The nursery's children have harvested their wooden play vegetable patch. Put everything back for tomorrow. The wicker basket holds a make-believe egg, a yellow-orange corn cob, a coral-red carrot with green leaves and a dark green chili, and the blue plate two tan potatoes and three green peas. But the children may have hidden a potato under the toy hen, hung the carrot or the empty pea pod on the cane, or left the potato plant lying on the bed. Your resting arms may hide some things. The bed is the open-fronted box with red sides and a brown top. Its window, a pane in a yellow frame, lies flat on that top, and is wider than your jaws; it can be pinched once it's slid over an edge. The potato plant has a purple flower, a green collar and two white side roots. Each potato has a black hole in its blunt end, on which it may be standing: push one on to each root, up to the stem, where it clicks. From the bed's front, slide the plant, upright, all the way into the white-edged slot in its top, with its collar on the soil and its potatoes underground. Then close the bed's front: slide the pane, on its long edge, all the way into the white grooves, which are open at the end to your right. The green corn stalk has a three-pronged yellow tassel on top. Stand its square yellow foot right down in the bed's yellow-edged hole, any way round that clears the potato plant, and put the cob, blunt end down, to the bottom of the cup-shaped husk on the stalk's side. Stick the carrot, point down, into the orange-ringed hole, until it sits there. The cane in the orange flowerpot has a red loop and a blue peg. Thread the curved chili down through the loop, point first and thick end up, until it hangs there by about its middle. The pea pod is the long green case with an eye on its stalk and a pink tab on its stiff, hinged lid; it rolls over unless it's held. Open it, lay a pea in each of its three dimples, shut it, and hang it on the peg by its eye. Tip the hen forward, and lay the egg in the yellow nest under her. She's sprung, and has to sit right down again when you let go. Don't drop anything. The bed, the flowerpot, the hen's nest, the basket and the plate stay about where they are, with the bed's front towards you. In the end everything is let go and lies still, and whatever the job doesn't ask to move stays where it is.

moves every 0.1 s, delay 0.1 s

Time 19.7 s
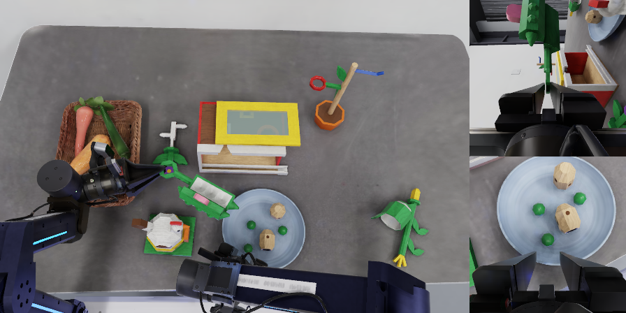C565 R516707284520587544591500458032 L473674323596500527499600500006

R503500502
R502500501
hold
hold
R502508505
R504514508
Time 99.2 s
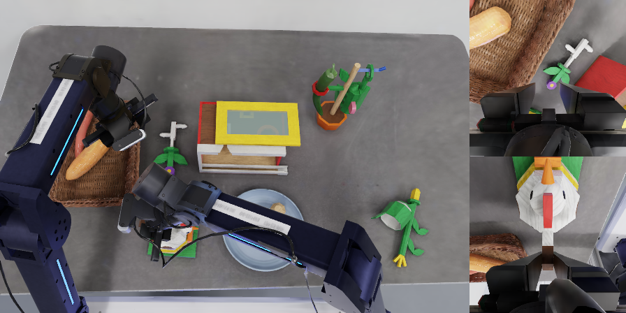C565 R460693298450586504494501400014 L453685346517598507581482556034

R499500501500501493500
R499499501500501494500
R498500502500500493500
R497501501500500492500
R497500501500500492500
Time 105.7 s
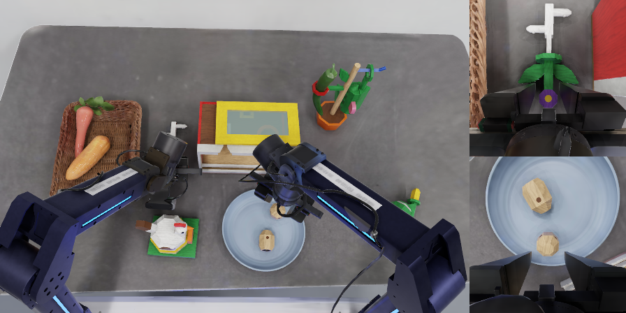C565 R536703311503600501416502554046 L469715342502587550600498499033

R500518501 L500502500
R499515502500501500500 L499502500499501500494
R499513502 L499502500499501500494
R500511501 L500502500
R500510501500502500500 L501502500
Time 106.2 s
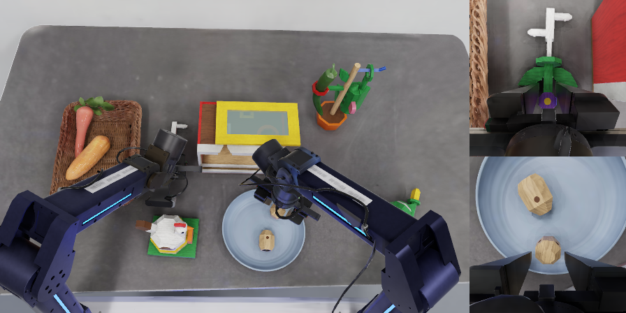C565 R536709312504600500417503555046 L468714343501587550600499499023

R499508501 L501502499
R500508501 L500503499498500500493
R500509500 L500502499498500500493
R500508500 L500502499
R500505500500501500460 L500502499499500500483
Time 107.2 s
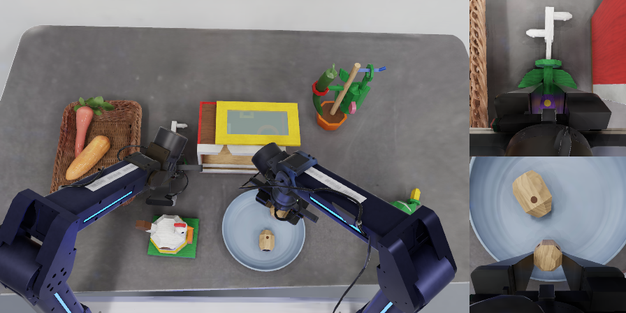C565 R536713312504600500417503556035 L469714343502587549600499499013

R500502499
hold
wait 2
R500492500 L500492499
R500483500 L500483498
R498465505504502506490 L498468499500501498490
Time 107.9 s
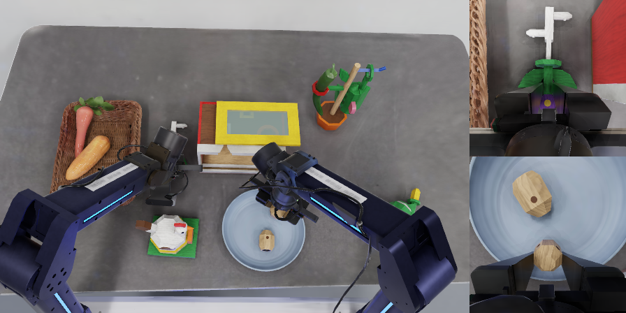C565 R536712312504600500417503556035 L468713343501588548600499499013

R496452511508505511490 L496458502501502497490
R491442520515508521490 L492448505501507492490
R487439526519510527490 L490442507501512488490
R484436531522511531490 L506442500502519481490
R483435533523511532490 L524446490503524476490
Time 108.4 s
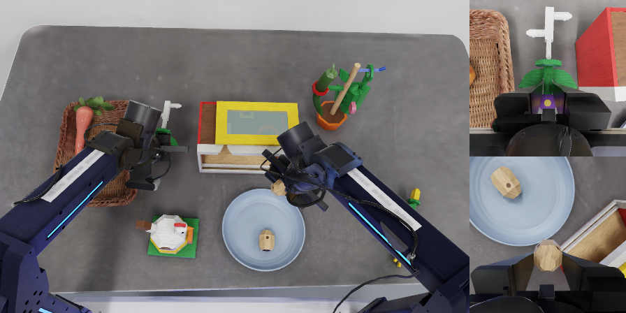C565 R534688321479595523428469563035 L465691346517585549599486491013

R483436532523510531490 L543456478503528473490
R484437531522510530490 L551460473504528471490
R486449524518507524490 L557472469504526473490
R489460518514505518490 L560481467504523474490
R493477509508502510490 L558496467504518479490
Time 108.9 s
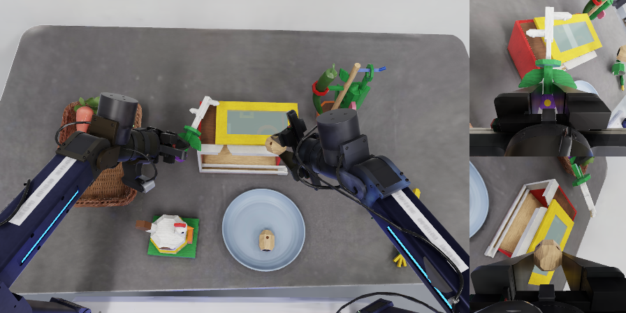C565 R529664334452568556461427556035 L486675335566566534574450454013

R495487504504500505490 L554504470503513483490
R496492501502498502490 L540505479503508488490
R497493500502498502490 L529503487503505491490
R497493500502498502490 L515499495502502495490
R497493500502498502490 L507495499502500497490
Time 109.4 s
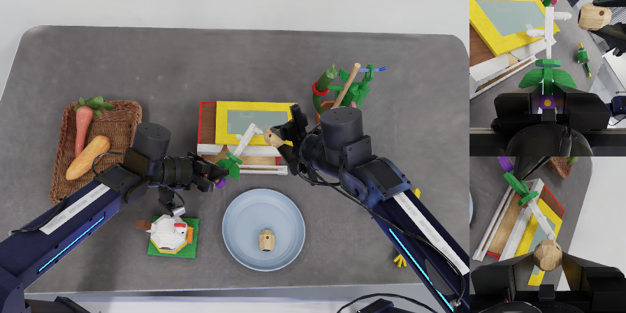C565 R528661336449563559467423554035 L505680323583551522553439441013

R497494500 L502494500
R498496501 L502495500
R499497501 L501494501
L501495501
L501496501
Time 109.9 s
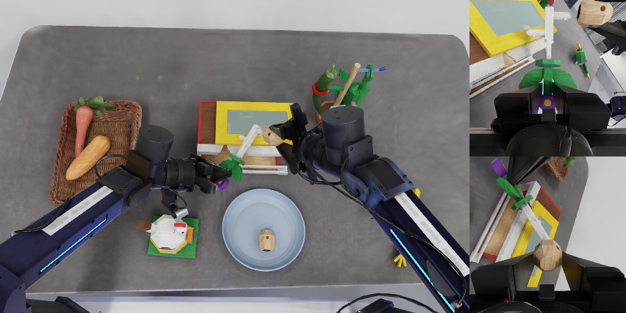C565 R527659336448562559467422553035 L506679323584550522552439441013

L501497501
L500498500
hold
hold
hold
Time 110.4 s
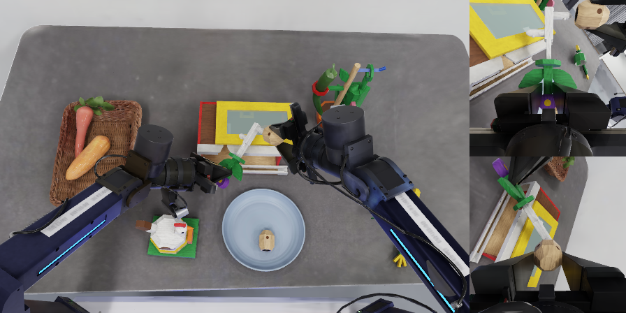C565 R527659336448561559467422552035 L506678323584549523552439441013

hold
R500502501501499501490
R499505503502499502490
R499506503502499502490
R497504503
R496504504500499501490
R496504504
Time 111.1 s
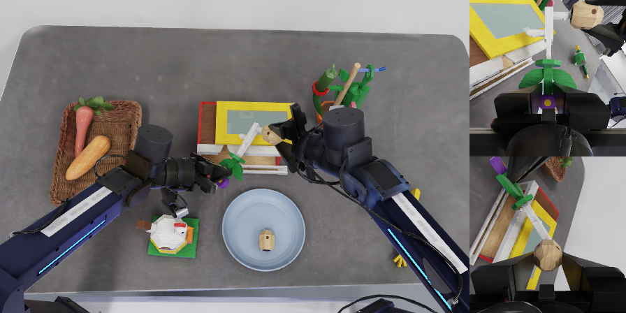C565 R527661338446559560468420550035 L506678323584549523552439441013

R496505503
R496504504499499500490
R497503504
R497504504
R497505504
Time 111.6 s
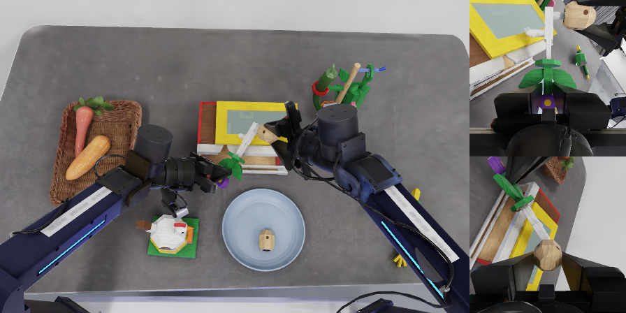C565 R525663339444560558468420551035 L506679323584550524553439441013

R497504504
R496504504 L502499499
R496506505499500500490 L502498499
R497506505 L502498498
R497506504 L503497497
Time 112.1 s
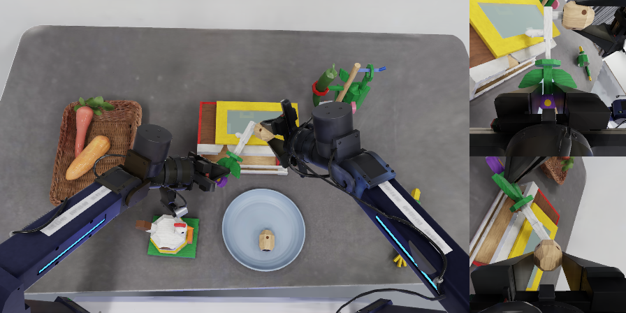C565 R523664341444559557467420551035 L505679324582551525555439443012

R496506505 L504496496500503498490
R496506505 L504496496500503498490
R498504503 L502498498
R499504501 L503498498
R500503501 L503498497
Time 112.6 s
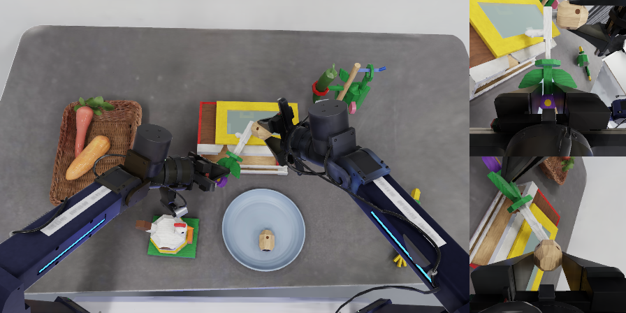C565 R522665342443559557468420551035 L505679324583551525555439443012

R500503501 L503497497
R499503501 L503498497
R499503501 L503498497
R500503501 L503498497
R500503501 L503497497
R500502501 L503497497
R501501499499499500490 L503498497
R503499497 L502497498
R503499497499498500490 L502497498
R504498496
R504498495499497500490 L497503503
R504498496 L497503503
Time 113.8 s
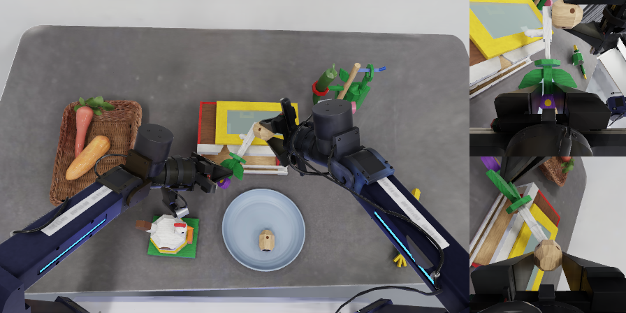C565 R523664341442559555467420551035 L507678322585548521550437440012

R502500499 L496504504500497502490
R500502500499499500490 L495504505500497503490
R499503502 L495504505500497503490
R498505504 L496504505500497502490
R498504504 L497503505500497501490
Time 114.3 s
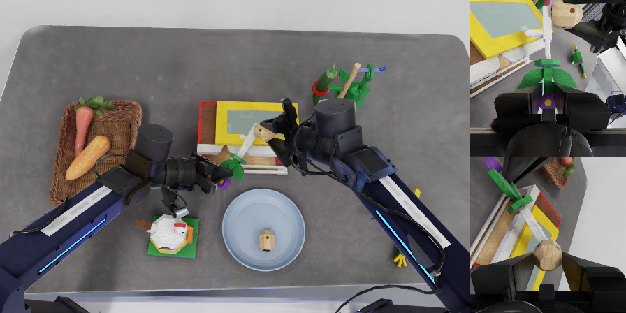C565 R523665341440560554467421551035 L507678322585549521551438440012

R498504504 L498502503
R498505504 L499501502
R498505503
R500504502
R501503501
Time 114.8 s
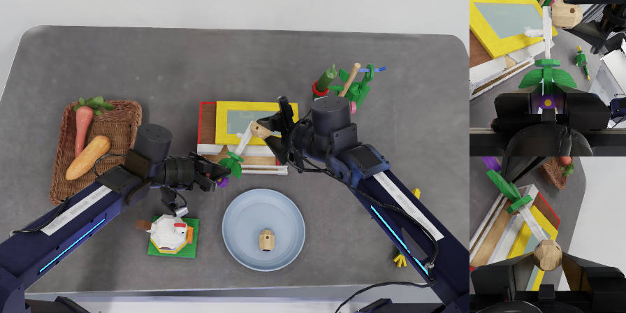C565 R522666343440559554467420551035 L506679323583550524553438442012

R501503500 L501499499
R501503500 L501499499
R501502500 L501499498
R501502500 L501499498
R501502500 L501498499
R501502500 L501498499
R501502500 L501498498
R503499498 L501499499
R506497495 L501499499
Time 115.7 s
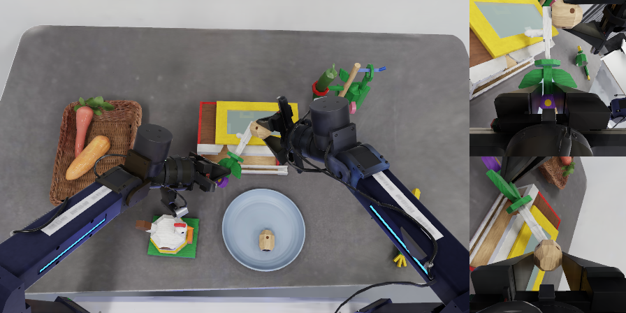C565 R522666343440559554467421551035 L506679323583550524553438442012

R505497496500500500514
R503498498500500500514
R501500499500500500513 L498501502
R500498499 L494507507499495504490
R499497498 L493509507499495505490
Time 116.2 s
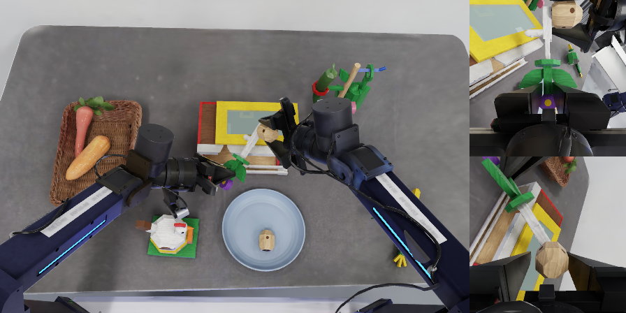C565 R523666342442561554467422552047 L508676321586546520548438438012

R499496498 L495507505499496503490
R499496499 L497505503499498502490
R504492494 L498503502
R510487489 L499502500
R516485482499498499500
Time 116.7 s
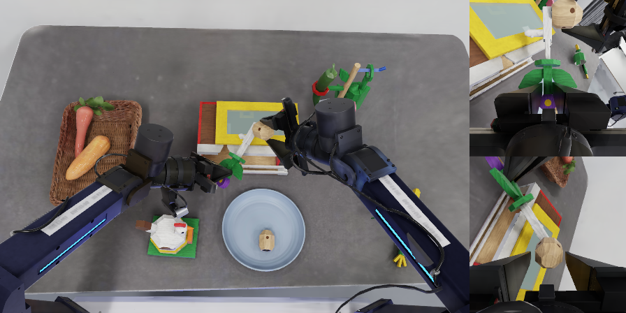C565 R524664341441560554467421552048 L506678323584549522552439441012

R518487478498497498500
R512507471493489490500
R505526465489482484500
R500543459485476479500 L497492500491493499490
R498548457484474477500 L493486500483486498490
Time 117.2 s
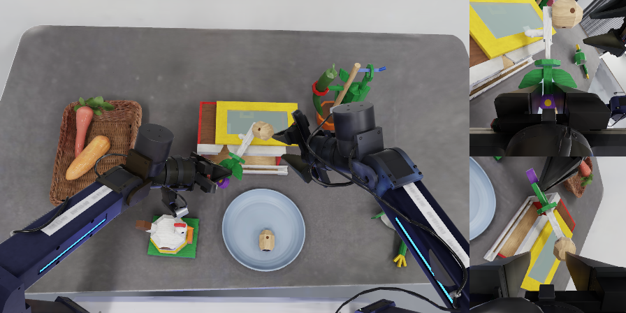C565 R530666330443572540450431552048 L506678323584550523553438442012

R498547458485472476500 L488478500472477496490
R501547459485473476500 L485477499465472495490
R503547459485473475500 L484478499461468494490
R503546459485473475500 L483480499460466494490
R503543460486474476500 L482483499461465493490
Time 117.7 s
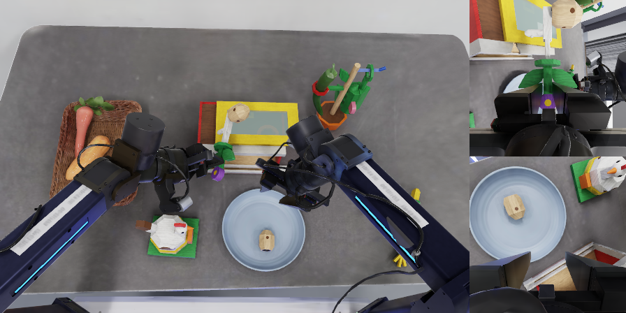C565 R528689310466594497411469534048 L501666323577556530560420497012

R503541462486476477500 L482484499462464492490
R504530471489482482500 L482486499463463492490
R505521479492487487500 L482487499464463491490
R505509489496493493500 L482489499465462490490
R504503495498497496500 L482490499467461490490
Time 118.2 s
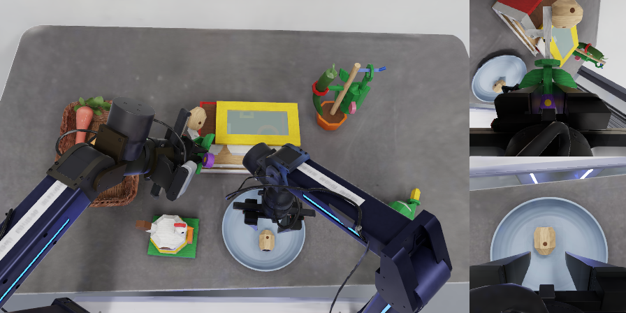C565 R528704297496597475400498507048 L493658323566566536530433568012

R504500497 L483492499468460490490
R503500497 L483494499469459490490
R503500497 L482497499471458489490
R503500497 L482498500472457488490
R503500498 L482499500474457488490
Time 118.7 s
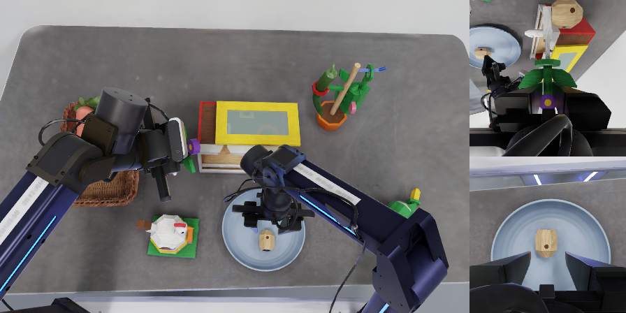C565 R528704296498597474400500506048 L486653323553575540470473591012

L483500501475456488490
L483503501477455488490
L482505501478455487490
L482507501480454487490
L482507501482454487490
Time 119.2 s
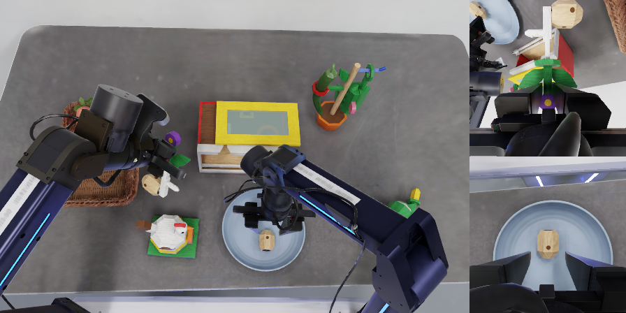C565 R529704296499597474400501505048 L478654323539582542416513553012

L482508501484454488490
L482511501486455488490
L486510502490465491490
L489507502493474493490
L494503502497486497490
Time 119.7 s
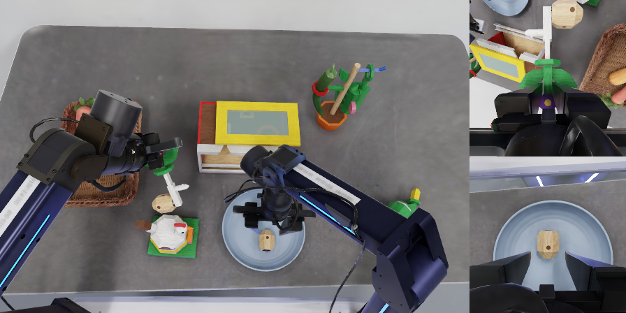C565 R529704296499597474400501505048 L471658323527586543407535489012

L496502501499493499490
L497501501
L498501501
L498500502
L498500502
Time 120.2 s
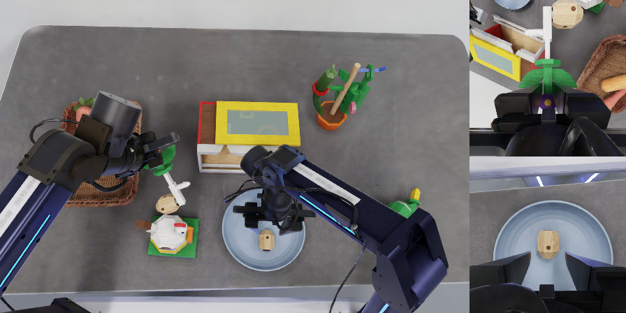C565 R529704296499597474400501505048 L470659323525587543409537479012

L498500502
hold
hold
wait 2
R499508498
R499515496
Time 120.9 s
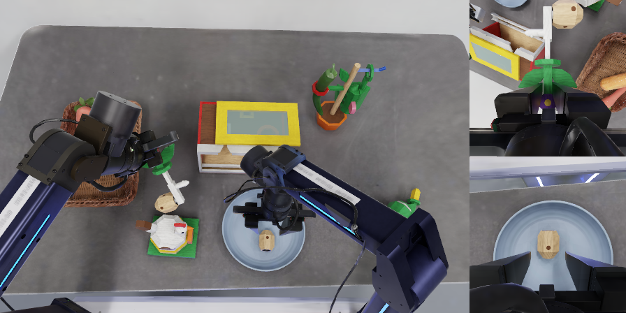C565 R529705296500596474400501505048 L470659324525586544409536479012

R497516496
R497513498
R497511499
R497510499
R497509499
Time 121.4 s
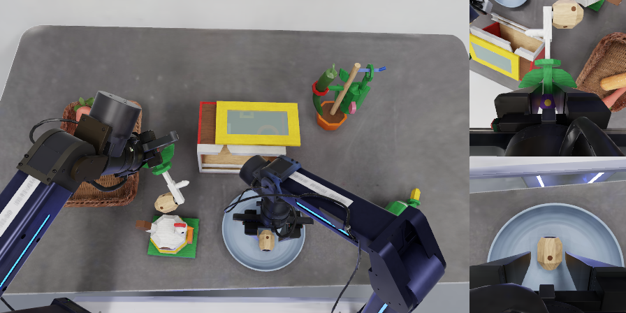C565 R529711294500596473400502505048 L470659324525586544409536479012

R497507499
R497507499
R498507499
R498506499
R498503500500500501460
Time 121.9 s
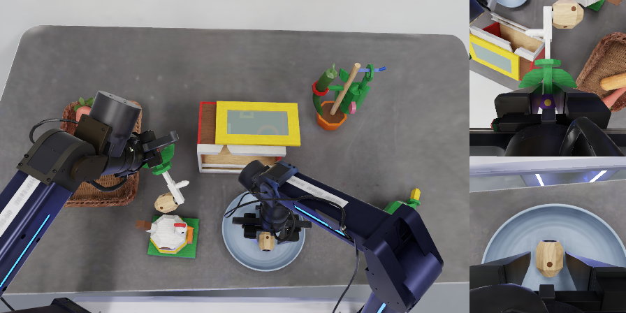C565 R529715293500596474400502505048 L470659324525586544409536479012

R497501500500500501460
R498501500500500501466
R498501500500500501466
R498501500500500501466
R498501500
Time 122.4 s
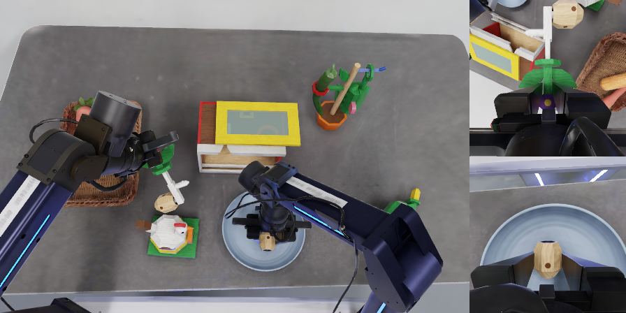C565 R529715293500596474400501505035 L470659324525586544409536479013

R498501501
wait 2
R499492500
R499483500
R495471502504503503490
R492465503507506505490
R483464510515511511490
R477467515520516516490
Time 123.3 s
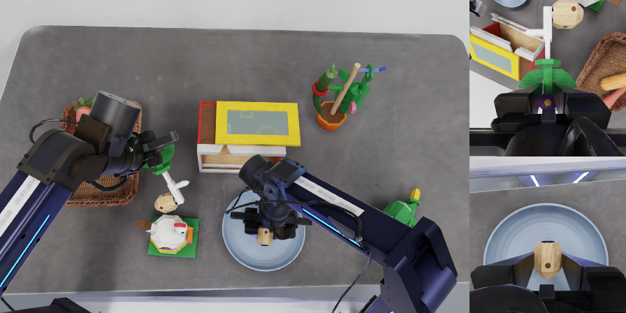C565 R526705295493598482401494509035 L470659324525586544409536479013

R472467520524519519490
R471468523526520520490
R471466524527520520490
R471464525527521521490
R471463526527521521490
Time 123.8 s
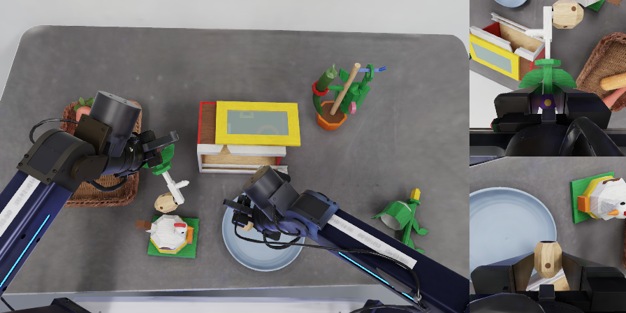C565 R513691302465591524412459525035 L470659324525586544409536479013

R472462526527522522490
R473460526527522522490
R474459526527522523490
R475459525526521523490
R477460523526520522490
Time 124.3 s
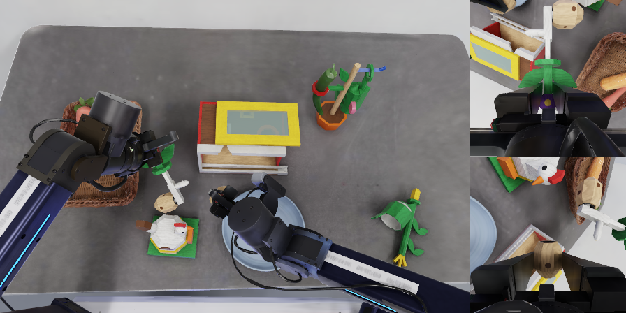C565 R499677311455558567438425523035 L470659324525586544409536479013

R484465518521516517490
R490471514515512514490
R497482509508507508490
R500489504504503504490
R501493502502502501490
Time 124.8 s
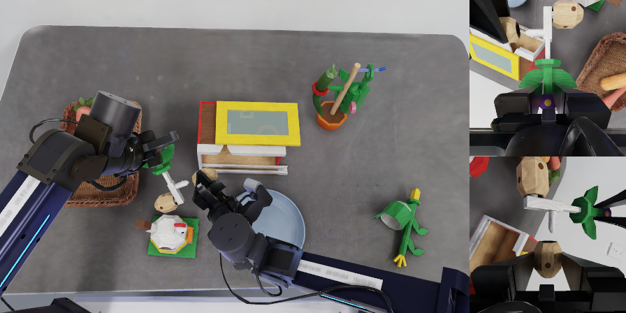C565 R493667317459531586458410513035 L470659324525586544409536479013

R501495501
R501495502
R502495502
R501496501
R501497501
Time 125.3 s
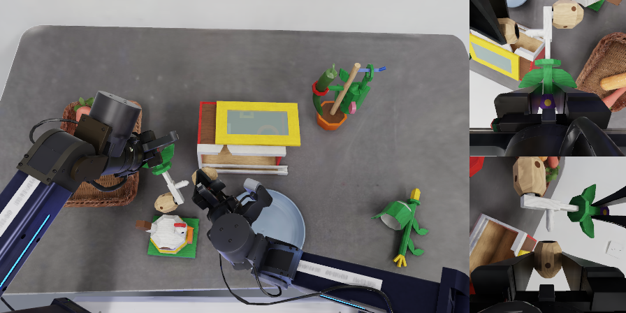C565 R493667317460530586458410512035 L470659324525586544409536479013

R501498501
hold
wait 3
R497501500
R495502499501501501490
R494503498
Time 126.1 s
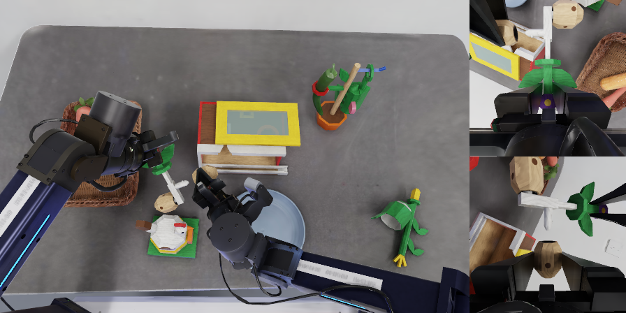C565 R492666318461530587459410512035 L470659324525586544409536479013

R494503498
R493503498500501501490
R494503498
R494503497
R493503498499501502490
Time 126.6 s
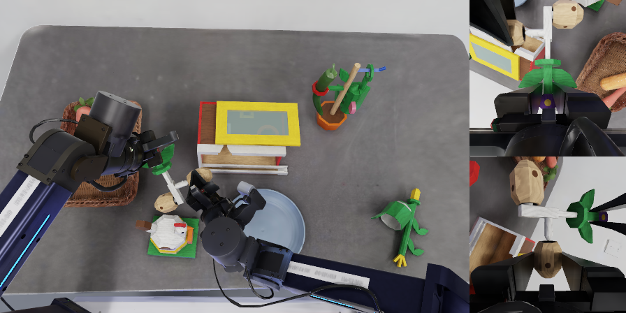C565 R490667317461528588459409512035 L470659324525586544409536479013

R493503498
R494503498
R493503497
R494503497
R494503498500501501490
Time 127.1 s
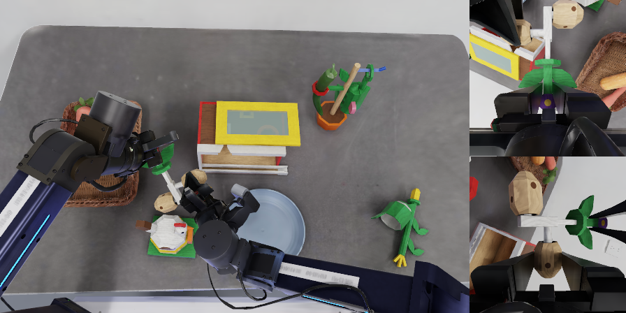C565 R487668316462528588461409512035 L470659324524586544409536479013

R493503498
R493503497
R492504496
R490505496499498502490 L502500499
R490505495499498502490 L503500499
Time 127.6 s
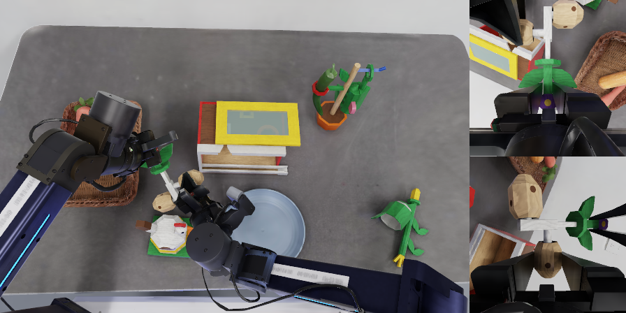C565 R485669317465527590462408512035 L469659324522587545409535479013

R489505495499498501490 L503499499
R487505494498497501490 L504499499
R486506493498496501490 L505499499
R488505493498495501490 L506499499
R490505494498495501490 L505499499
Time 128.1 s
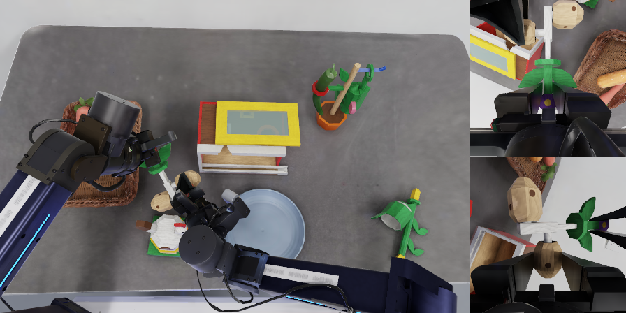C565 R484670316467526591462408513035 L468659324522587545409534479013

R492504495498495501490 L503499499
R492504495498495501490 L502500499
R492504495498496501490
R493503496498496501490
R495503497499497501490
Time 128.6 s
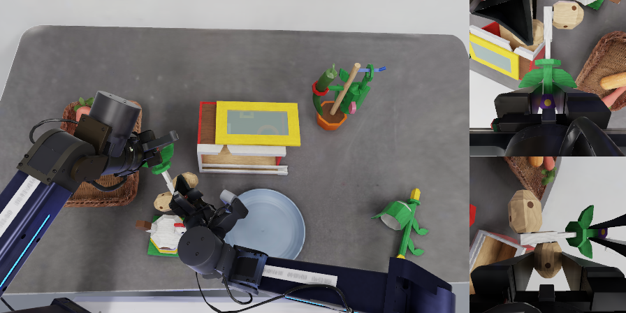C565 R483670316465527590463408513035 L470659324524586544409536479012

R495502497499497500490
R496502498
R497502498
R497501498
R498501498
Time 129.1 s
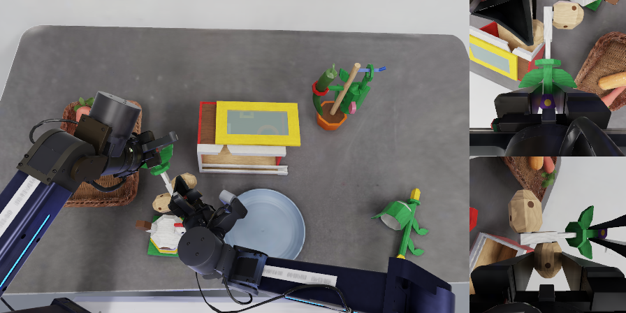C565 R482671315464527589463408513035 L469659324523587544409535479012

R498501499
R501499499
R505498500
R505498501500500500514 L501498501
R504498502500500500514 L500499502
R503498502501501500512 L499499502
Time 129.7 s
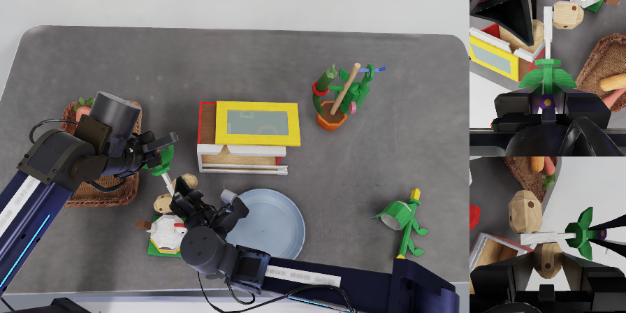C565 R482670315461528588463408513041 L470659324526586543409537480012

R507498504501504500500 L493501502501498503490
R508499504501504499500 L494501502501499503490
R508499504501504499500 L494501502501499503490
R508499504501504499500 L495501501500499503490
R511496495501504499500 L495501500
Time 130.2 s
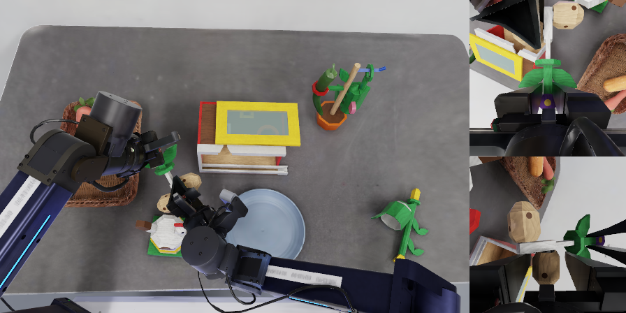C565 R482670314460528587463408513047 L471658324527586544410538481012

R514494485501504499500 L496502499
R520493476502501498500 L497502499
R527496473502500496500 L498502499
R544505485505497486500
R558514496508493478500
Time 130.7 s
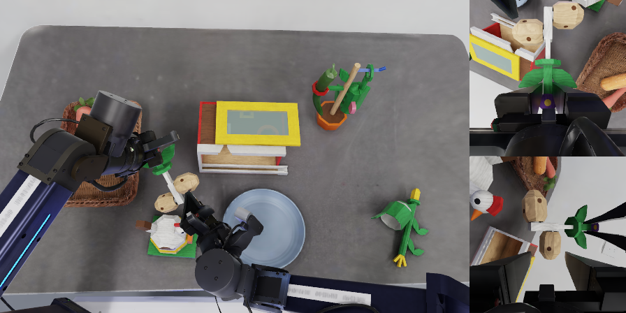C565 R490669305460528587459409510047 L470659324525587544409536479012

R564520505512489471495 L514508502508501505490
R563519507515487469495 L528515504516502510490
R562517511519484467493 L546521509527502515490
R561517513521482465500 L554523514534501517490
R557515516525481462494 L556523515537501518490
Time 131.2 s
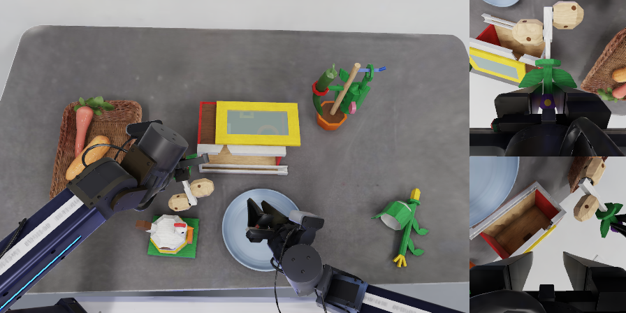C565 R523678308458529586424436485041 L483667324514578561403524492012

R553514518529479459500 L553519515537500517490
R545510522533479458495 L540511512530500513490
R536506524535478458500 L529505509522500509490
R527500528538480459495 L513498507513499504490
R522495531540481460500 L504497504506499502490
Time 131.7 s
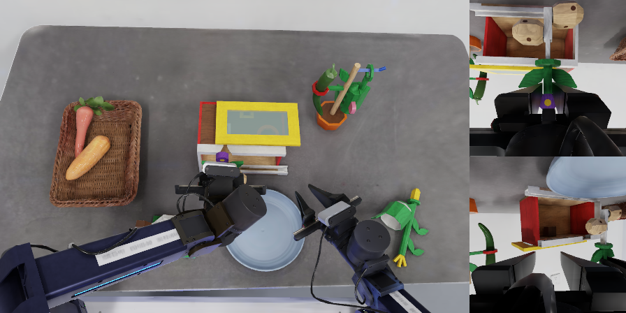C565 R547689319451524584414504449033 L503677328503547588400503501012

R514490534543484460500 L499497502
R509488536544486460500 L499498501
R502487538544489460500
R498488539542491460500
R493488539540493461500
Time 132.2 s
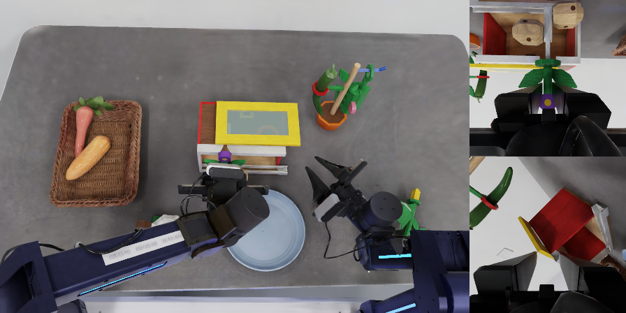C565 R553689337442508581454578458031 L504676328502545590400502501012

R489490539538494463500
R489493529529496471500
R491495521521498479500
R495497510511499489500
R499499503504500496500
